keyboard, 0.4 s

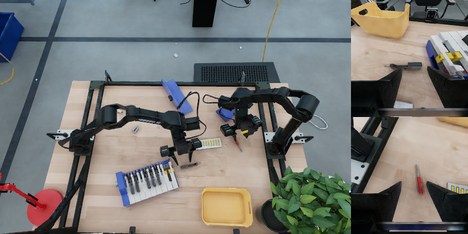R 300 976 339, 15 85 -50, -96 -1 -29, 54. L 22 973 224, 19 65 -74, -97 0 -25, 55. Camera 1013, -1 91 42, 100 2 0

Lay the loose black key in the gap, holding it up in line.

L> d1 f5 s6 x1
